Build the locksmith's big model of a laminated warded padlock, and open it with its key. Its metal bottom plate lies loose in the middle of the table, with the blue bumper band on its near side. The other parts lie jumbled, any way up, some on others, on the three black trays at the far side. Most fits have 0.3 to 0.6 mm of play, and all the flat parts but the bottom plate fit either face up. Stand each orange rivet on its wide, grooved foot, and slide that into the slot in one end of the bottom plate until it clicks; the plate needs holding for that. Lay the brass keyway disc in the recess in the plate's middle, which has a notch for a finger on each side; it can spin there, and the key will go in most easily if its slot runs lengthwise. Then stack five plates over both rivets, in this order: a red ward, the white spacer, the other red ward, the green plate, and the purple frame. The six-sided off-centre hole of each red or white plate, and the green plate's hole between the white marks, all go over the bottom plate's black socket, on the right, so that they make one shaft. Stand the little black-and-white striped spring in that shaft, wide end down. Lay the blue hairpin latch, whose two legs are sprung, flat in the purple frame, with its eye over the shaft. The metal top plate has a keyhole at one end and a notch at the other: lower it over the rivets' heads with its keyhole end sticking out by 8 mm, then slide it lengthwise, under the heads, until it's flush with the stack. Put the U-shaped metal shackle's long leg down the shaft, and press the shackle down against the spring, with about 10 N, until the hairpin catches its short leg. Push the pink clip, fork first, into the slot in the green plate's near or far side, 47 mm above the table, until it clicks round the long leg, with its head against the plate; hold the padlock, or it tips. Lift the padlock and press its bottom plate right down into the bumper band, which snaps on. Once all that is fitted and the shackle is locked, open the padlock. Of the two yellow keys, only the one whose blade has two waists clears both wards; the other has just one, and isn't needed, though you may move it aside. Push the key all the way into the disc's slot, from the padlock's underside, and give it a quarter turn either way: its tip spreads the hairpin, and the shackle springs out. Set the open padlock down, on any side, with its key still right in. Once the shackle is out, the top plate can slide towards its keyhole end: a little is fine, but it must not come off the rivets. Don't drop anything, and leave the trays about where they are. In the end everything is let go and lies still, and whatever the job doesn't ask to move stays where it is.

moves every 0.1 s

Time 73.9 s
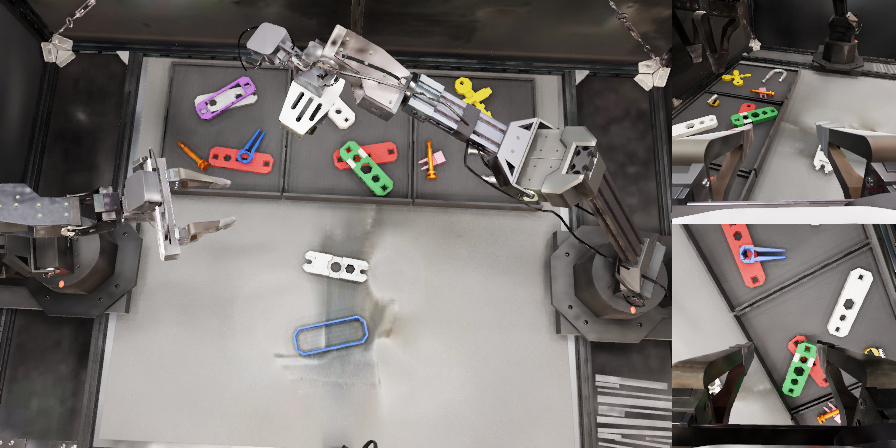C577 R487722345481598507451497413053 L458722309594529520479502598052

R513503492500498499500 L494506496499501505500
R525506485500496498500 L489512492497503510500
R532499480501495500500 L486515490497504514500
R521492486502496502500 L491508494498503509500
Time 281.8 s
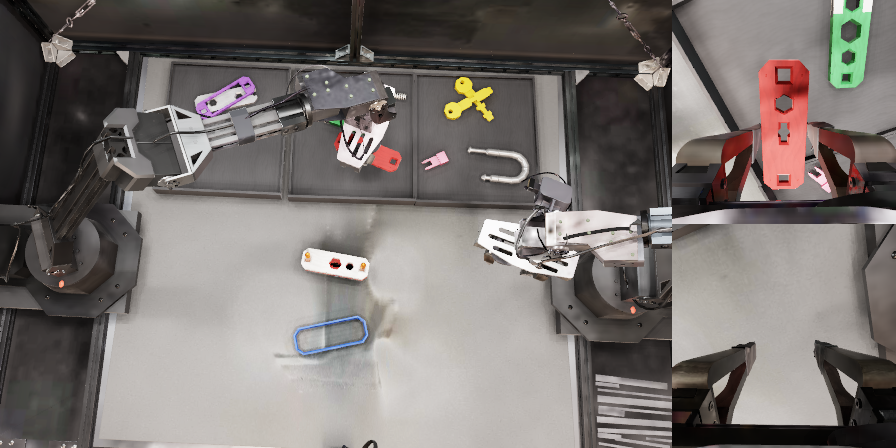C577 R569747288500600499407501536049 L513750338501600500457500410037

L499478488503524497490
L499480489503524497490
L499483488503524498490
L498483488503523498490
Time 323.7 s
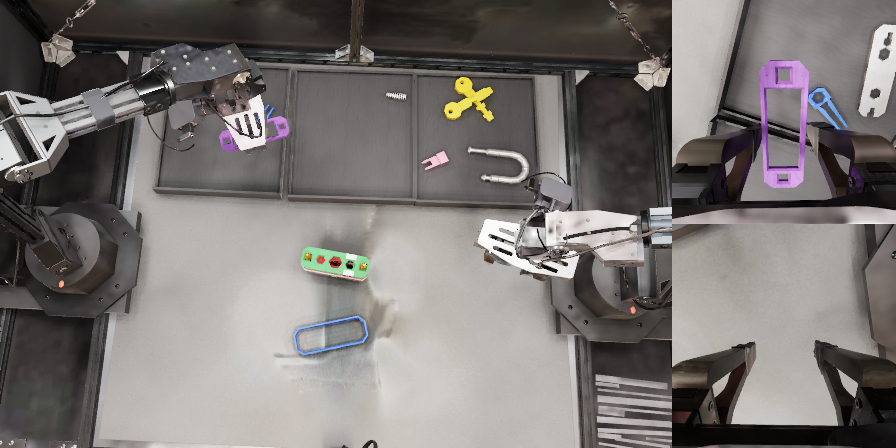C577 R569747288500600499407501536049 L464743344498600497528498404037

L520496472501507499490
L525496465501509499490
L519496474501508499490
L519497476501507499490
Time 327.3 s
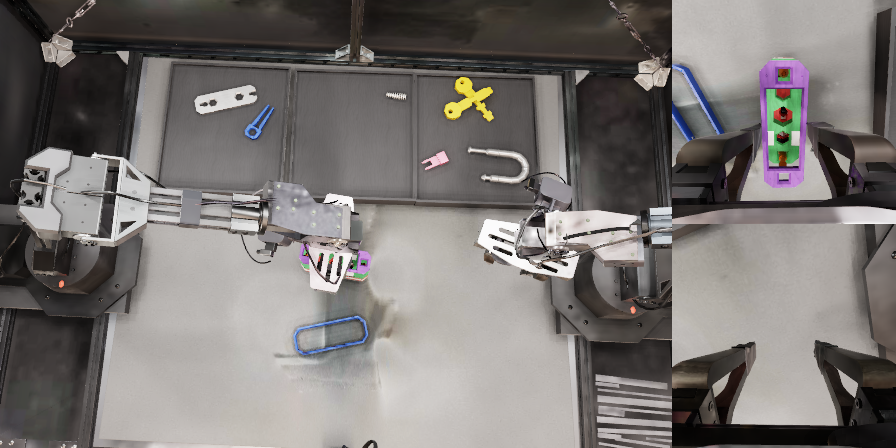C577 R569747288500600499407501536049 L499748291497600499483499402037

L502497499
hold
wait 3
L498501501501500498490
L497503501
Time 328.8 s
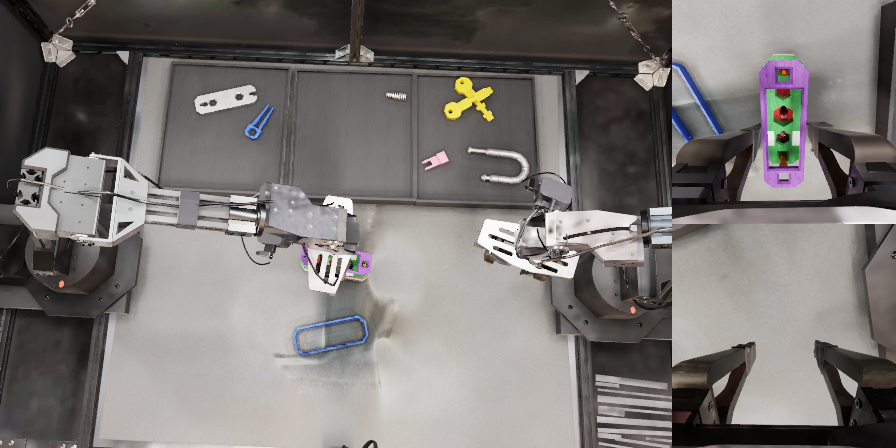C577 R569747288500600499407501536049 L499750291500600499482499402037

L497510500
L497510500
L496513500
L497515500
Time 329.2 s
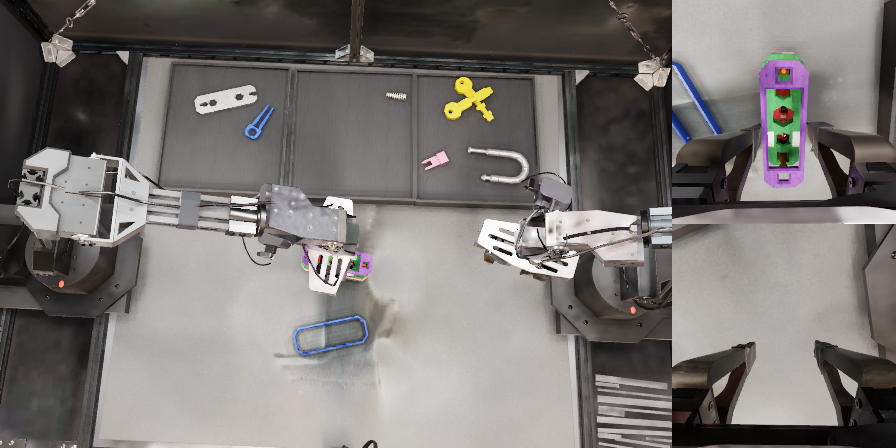C577 R569747288500600499407501536049 L499751291501600499482500402037

L496513499
L496513500
L496515500
L495514500
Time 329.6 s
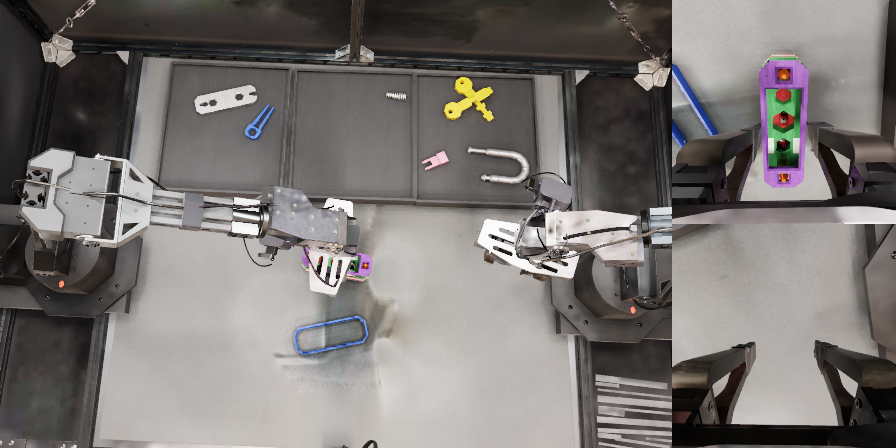C577 R569747288500600499407501536049 L499753291501600499482500402037

L495511500
L496509501
L496509500
L496508500
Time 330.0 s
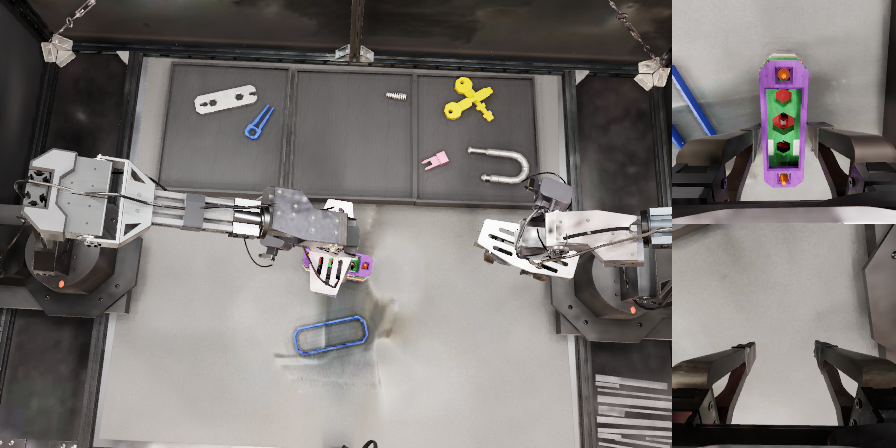C577 R569747288500600499407501536049 L500754291501600499482500402037

L495508500
L495507500
L496507500
L496506501
L498503500
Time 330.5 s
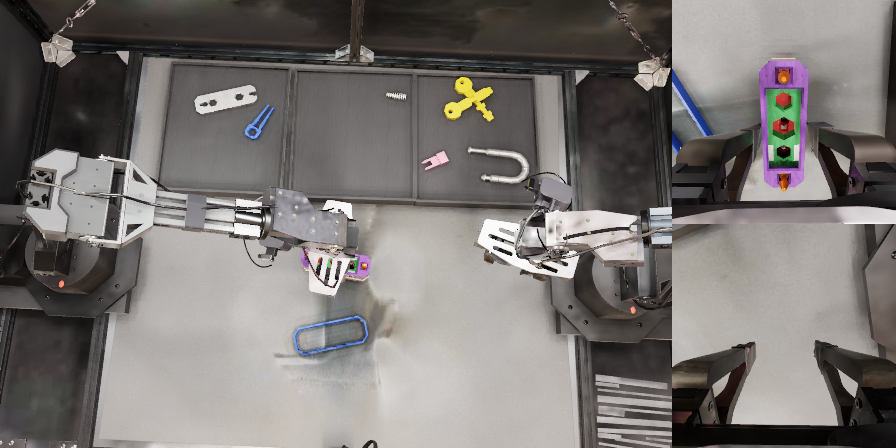C577 R569747288500600499407501536049 L499756291500600500482500402037

L498502499
hold
hold
hold
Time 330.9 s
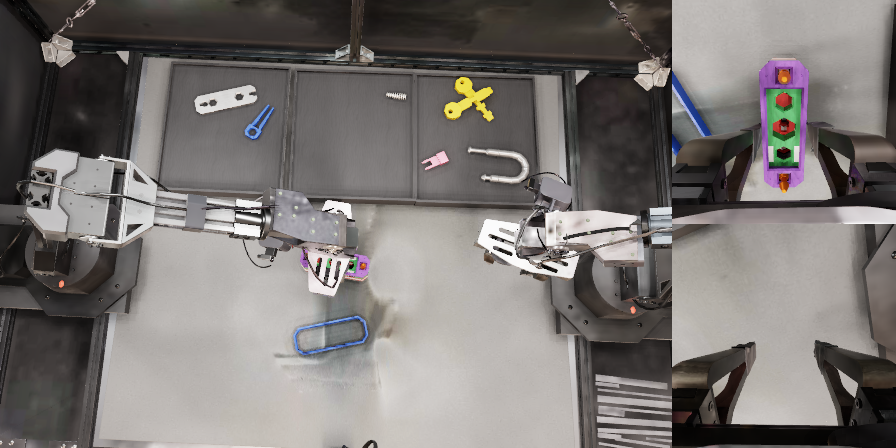C577 R569747288500600499407501536049 L498756291499600500482500402037

L500500500501500500514
L500500499501500500513
L500500500500500500511
hold
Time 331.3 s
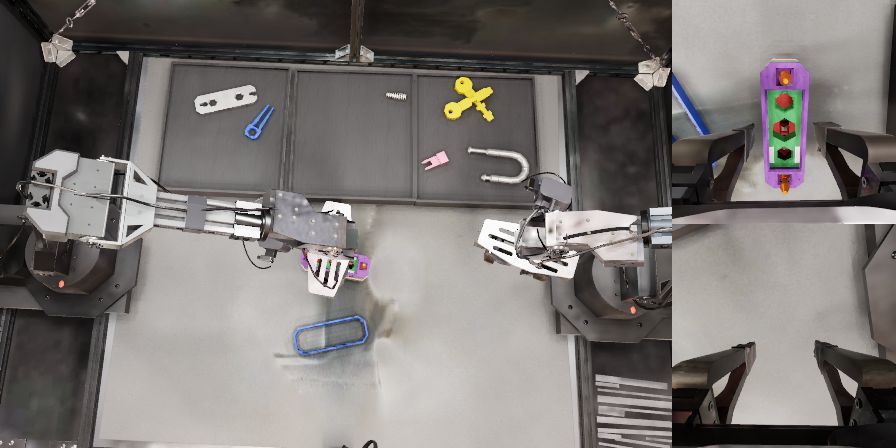C577 R569747288500600499407501536049 L498756291499600500482500402049

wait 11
R493502513500492499500 L500495500
R485503526500483499500 L500489500
R485501523500488500500 L501489500
R483501526500488500500 L503481501
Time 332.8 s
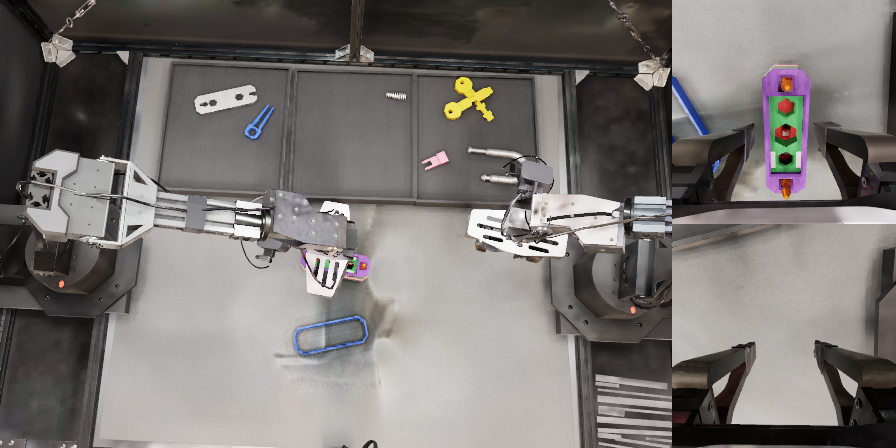C577 R566748295503600499402503521049 L497756291497600500482500402049

R480501529500483500500 L505472501500500497500
R484501524500488500500 L505475500500500497500
R485501524500489500500 L490480501500500497500
R482500525500485501500 L475484501
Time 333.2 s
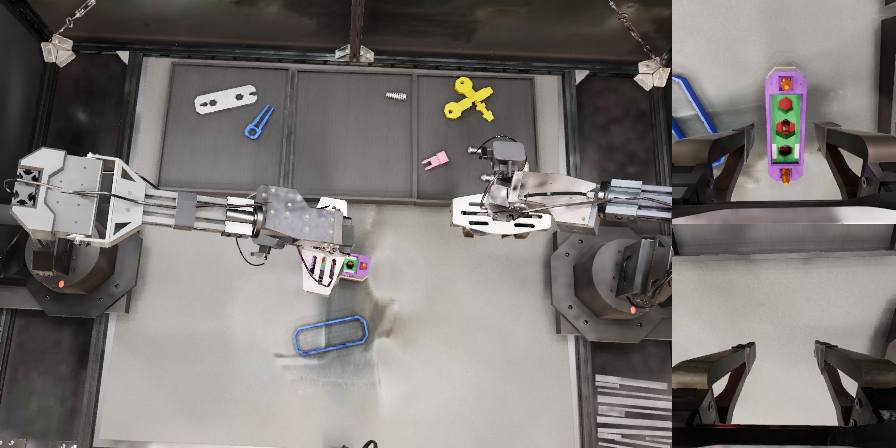C577 R561749304505600499400505502049 L495750291498600500482500402049

R483500525500487501500 L473487500
R483500525500488501481 L469493501
R482500525500486501481 L465495501
R482500526500486501489 L462496501
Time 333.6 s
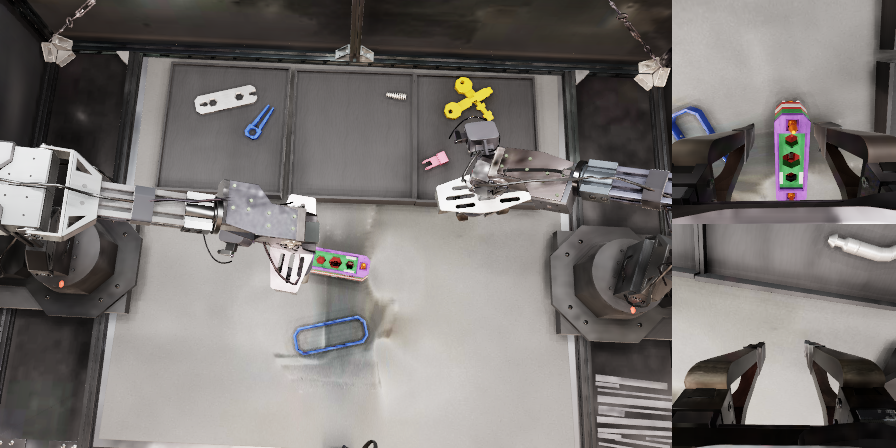C577 R557751312506600499401505484032 L483748291499600500481500402049

R482500527500486501500 L461497502
R482499527500486501500 L459498502
R483500527500486500500 L460498503
R482499527500486501500 L460499503
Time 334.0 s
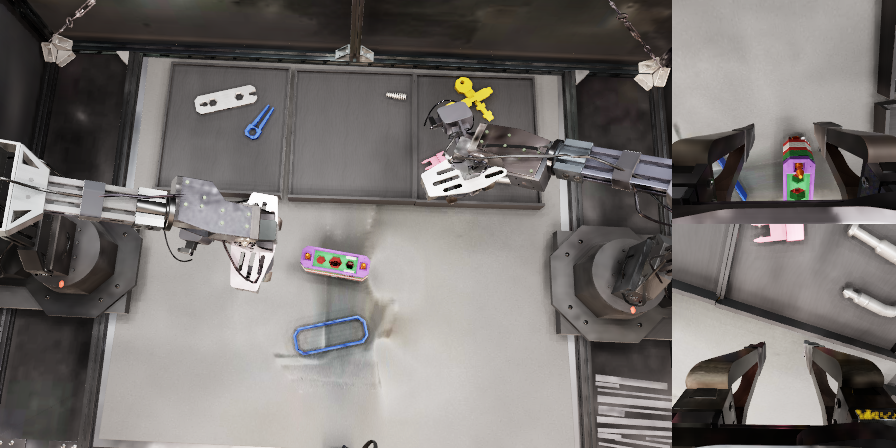C577 R552752321507600498406506466031 L468747291500600500481500402049

R482498527500486501500 L459500504
R482498527500486501500 L460501504
R482498527500486501500 L460501504
R482498528500486501500 L459502504
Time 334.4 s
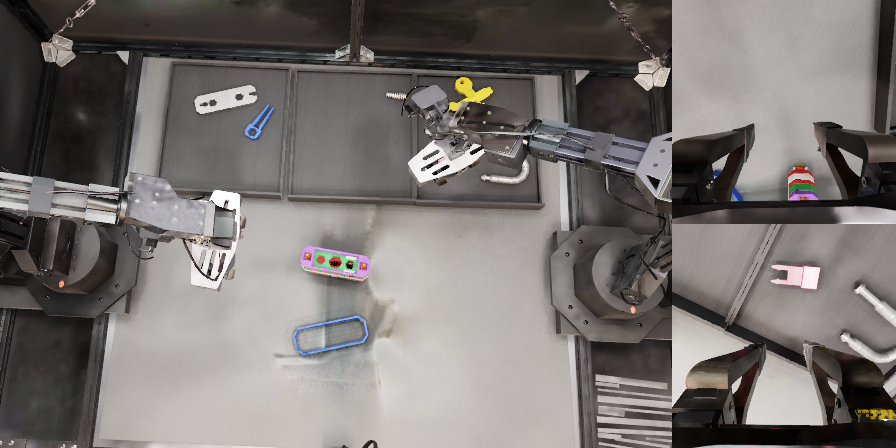C577 R547753330508600498414506449031 L454747292500600500481500402049

R482498527500486501500 L459502504
R482497527500486501500 L459502504
R481497527500485501500 L458502503
R482497527500486501500 L458503503
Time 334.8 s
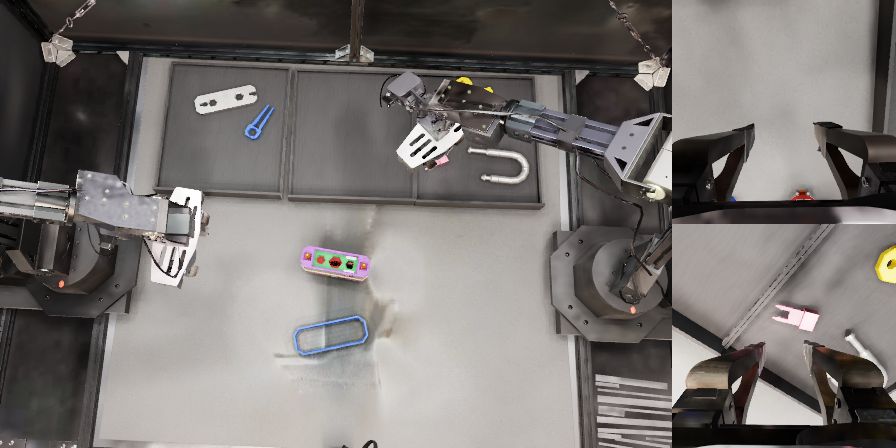C577 R543755339510599498426506433031 L440746293501600500481500402049

R480497531500484501500 L473504503
R478497535500481501500 L487504503
R483496526500487502500 L496503502
R482495526500486502500 L497504502
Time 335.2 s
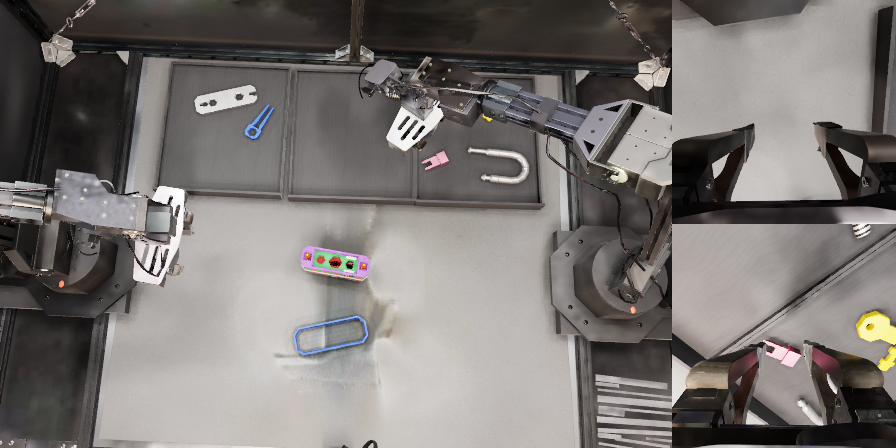C577 R538757349512599498441505419031 L436746294502600500481500402049

R479494531499483502500 L498504502
R483493525500487502500 L498503502
R483494527500487501500 L499503502
R478494531500483502500 L499502501
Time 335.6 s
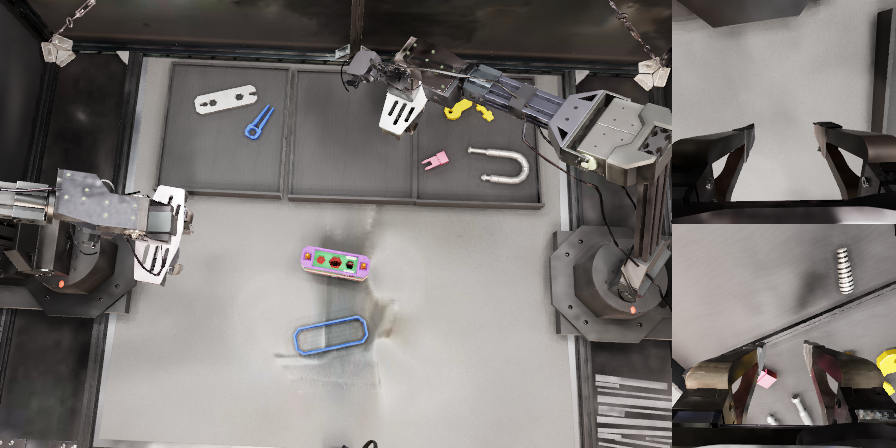C577 R533758358513599498458504409031 L435747294501600500481500402049

R482492525500488502500
R484491525500489502500
R483491525500488502500
R483491525500487502500
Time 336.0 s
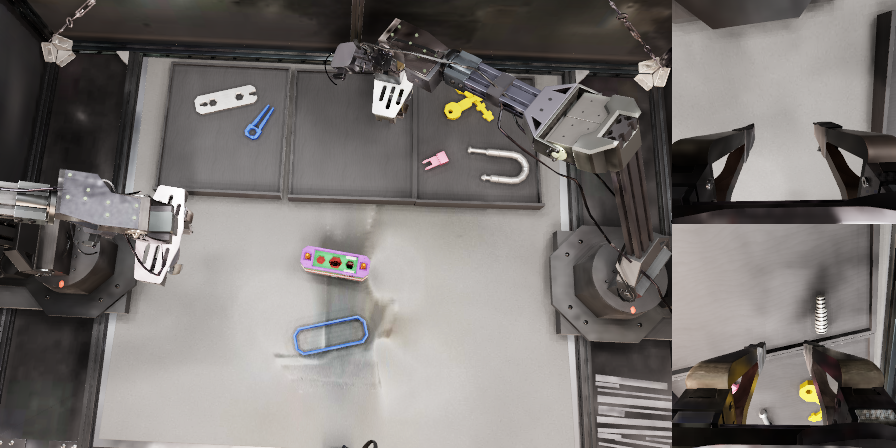C577 R528760366514599497474501404031 L435747294500600500482500402049

R488490517501492502500
R489491514501494503500
R489493512501494503500
R490493512501494503500
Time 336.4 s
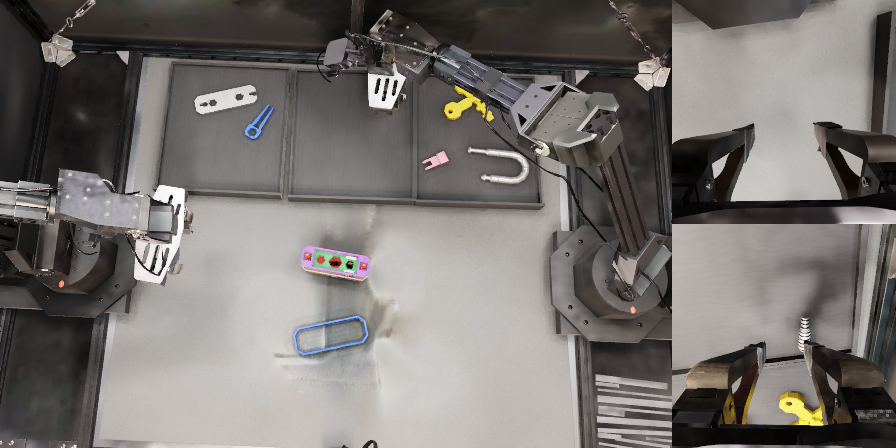C577 R526762370515599497482500402031 L435747294500600500482500402049

R491492511501495503500
R491491510501495503500
R492490509502496503500
R492490509502496503500
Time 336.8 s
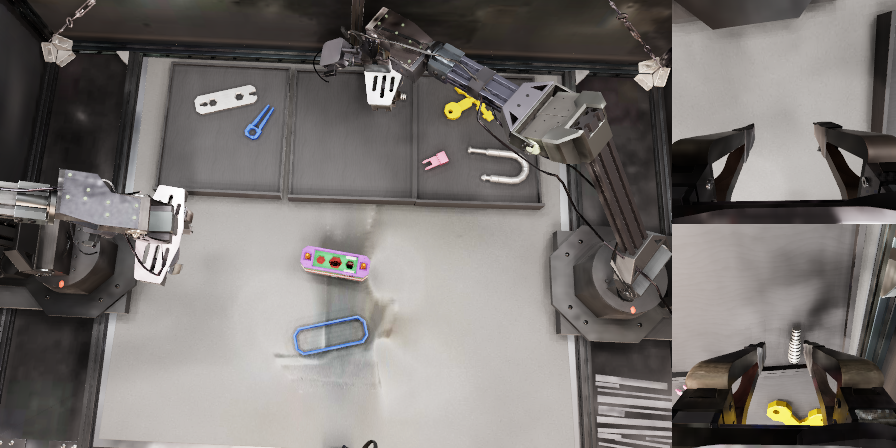C577 R525764373516599497488499401031 L435747294500600500482500402049

R492491509501496503500
R492489508501497503500
R494488505502499503500
R494485504502500504500
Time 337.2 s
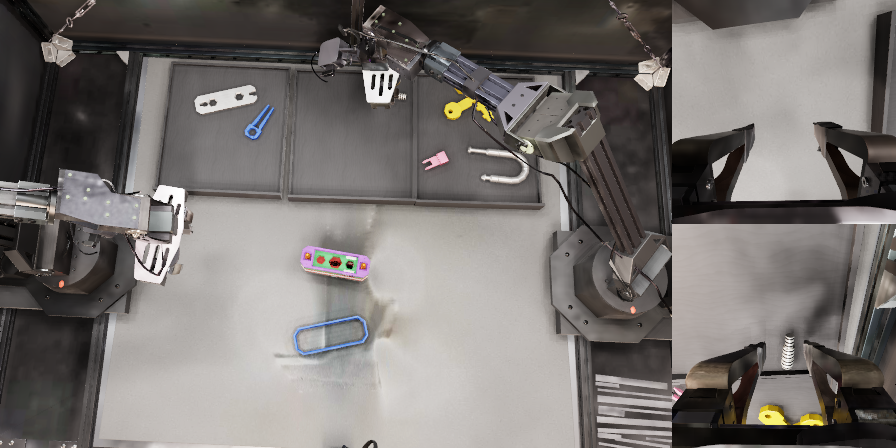C577 R524765374516599497491499400031 L435747294500600500482500402049

R494485503502500504500
R495485503502500504500
R495486503502500503500
R495485503502500503500
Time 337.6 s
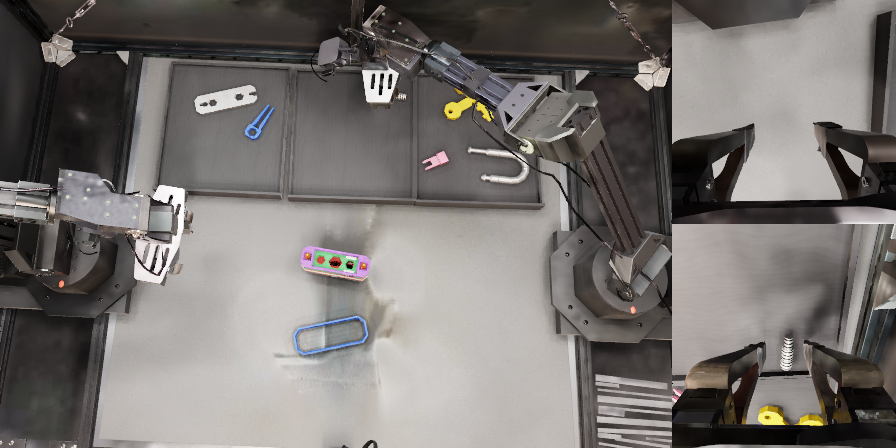C577 R524764375515599498491499400031 L435747294500600500482500402049

R496486502502500503500
R497489501
R499494501
hold
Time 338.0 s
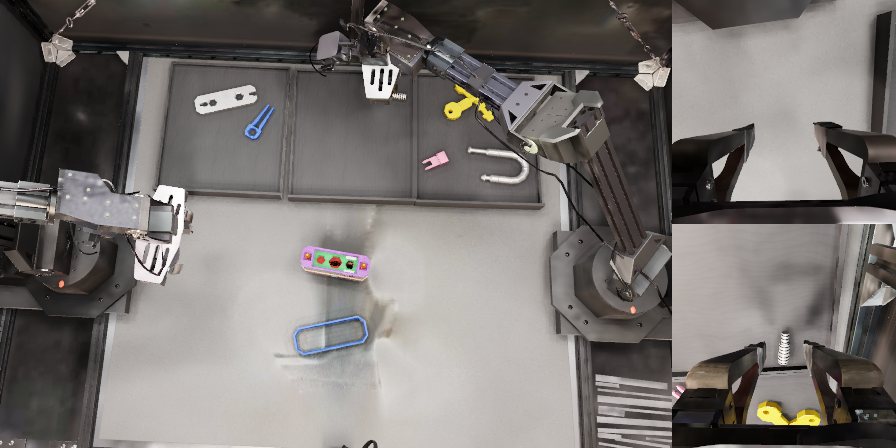C577 R523761375513599499491501400031 L435747294500600500482500402049

hold
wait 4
R501506499
R500511498
R501511500
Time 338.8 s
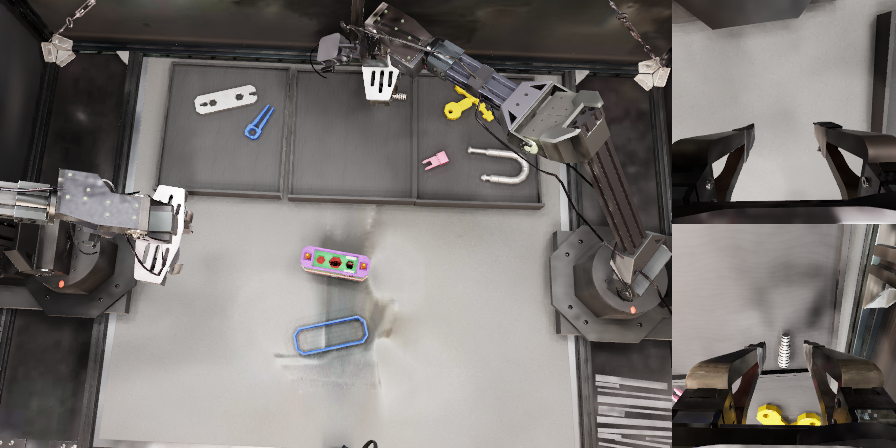C577 R523763375512599500491501400031 L435747294500600500482500402049

R500510500
R501513499
R501514499
R501512498
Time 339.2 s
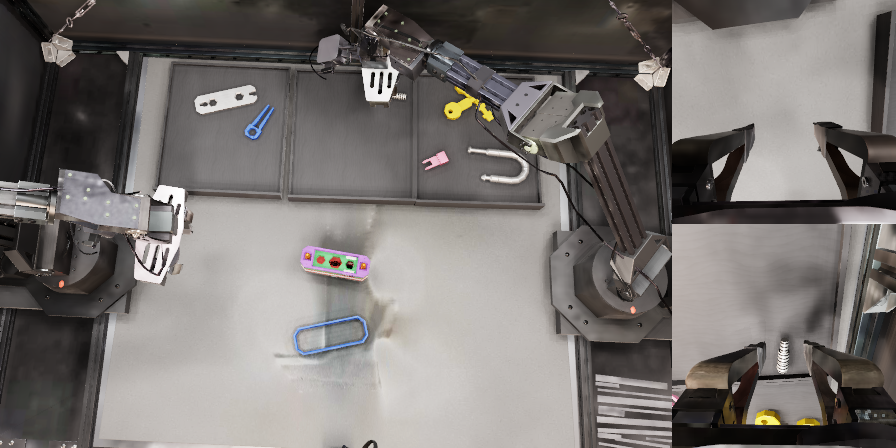C577 R523764376511599501491502400031 L435747294500600500482500402049

R502513498
R502514499
R502514498
R503515498
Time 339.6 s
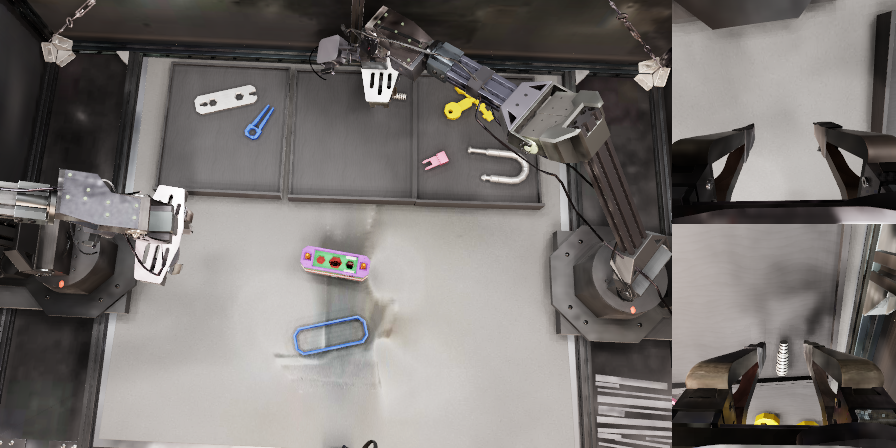C577 R523765376511599501491502400031 L435747294500600500482500402049

R503514498
R503514498498500498500
R503513498498500498500
R503513498498501498500
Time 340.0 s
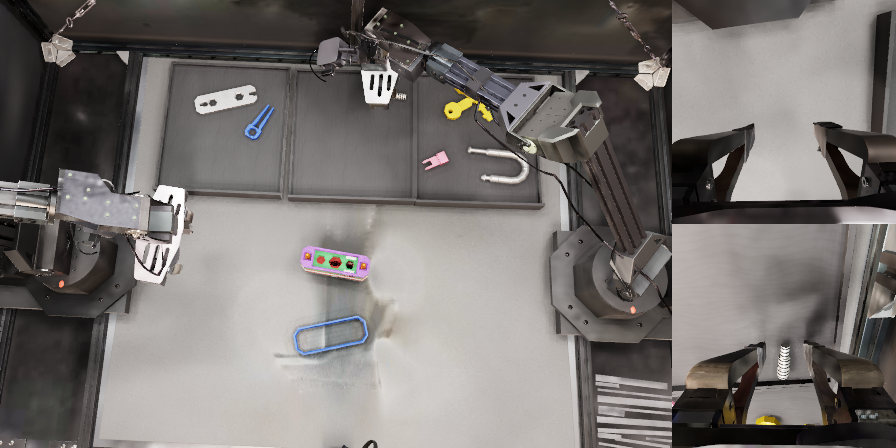C577 R523766375512599500491501400031 L435747294500600500482500402049

R503509499
R501504500
R501503500
hold
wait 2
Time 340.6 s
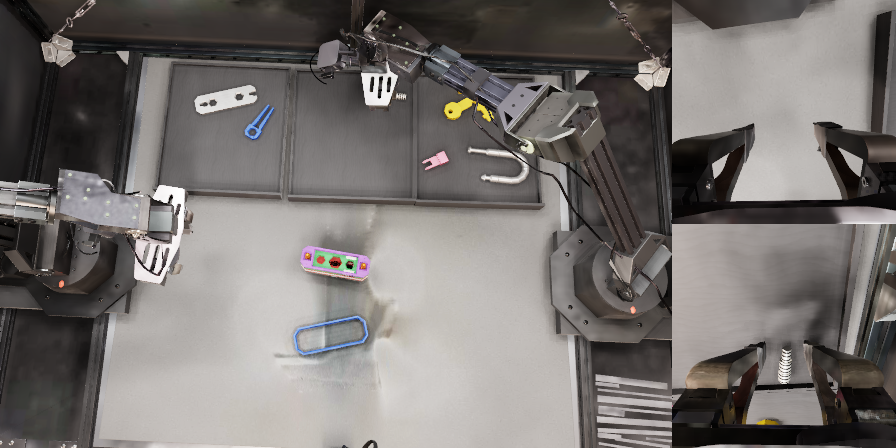C577 R523768375512599499491500400031 L435747294500600500482500402049

hold
R501501500500500499469
R501501500500500500469
R499501498500500500483
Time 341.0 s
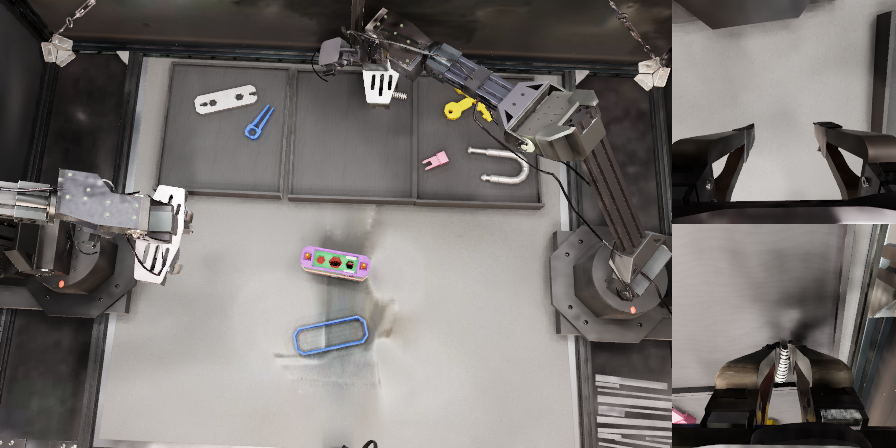C577 R524768376513599500490501400006 L435747294500600500482500402049

R499501497500499500495
R499501496500499499495
R499500497500499500495
R499501496
R499501497
R499500497
R498500497
R499500497
R499501496
R499500497
R498476497
R499454497
R497436498500497503495
